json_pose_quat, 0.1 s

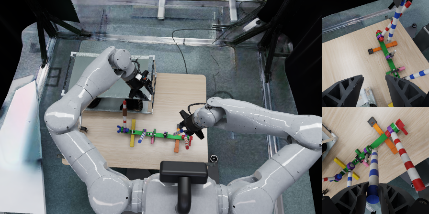R 298 -27 263, -1 35 -94, -73 -64 -23, 16. L 444 133 304, -22 -49 -85, -91 42 0, 31. Camera -23 53 1304, 38 2 -92, 5 -100 0
{"right": {"position": [0.298, -0.027, 0.263], "rotation": [0.162, -0.903, 0.390, 0.074], "gripper": 0.016}, "left": {"position": [0.444, 0.133, 0.304], "rotation": [0.233, 0.519, -0.809, 0.152], "gripper": 0.031}}

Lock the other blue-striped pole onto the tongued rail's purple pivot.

{"right": {"position": [0.287, -0.006, 0.277], "rotation": [0.109, -0.939, 0.325, 0.029], "gripper": 0.001}, "left": {"position": [0.445, 0.132, 0.304], "rotation": [0.234, 0.518, -0.808, 0.154]}}
